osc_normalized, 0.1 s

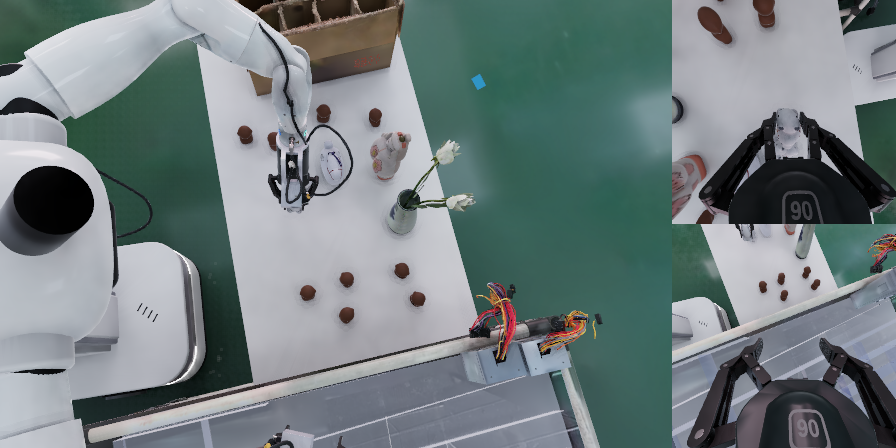R 342 -353 339, 27 44 -85, 94 -32 13, 95. L 352 161 89, -11 -33 -94, -98 17 6, 41. Camera 404 -215 1333, 4 24 -97, 99 -15 0

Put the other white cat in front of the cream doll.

[0.000, 0.000, 0.000, 0.000, 0.000, 0.000, -0.92, 0.027, 0.084, 0.012, -0.002, -0.009, 0.050, 1.00]
